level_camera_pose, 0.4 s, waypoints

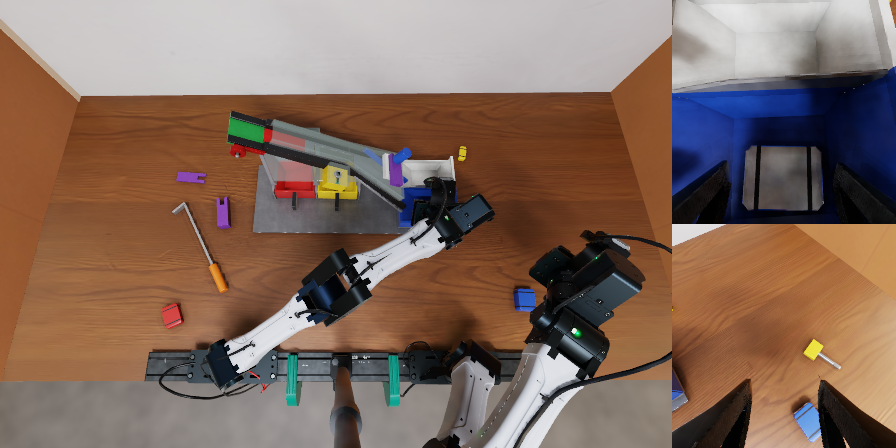R 428 649 151, 51 64 58, 76 -1 -65, 41. L 235 842 333, 5 77 63, 100 0 -8, 63. Camera 891, -1 95 32, 100 1 0
R607662288551564558576499435041 L559711333505577563600500492063

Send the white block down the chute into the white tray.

R607662288551564558576499435042 L559715334506577564600500491064
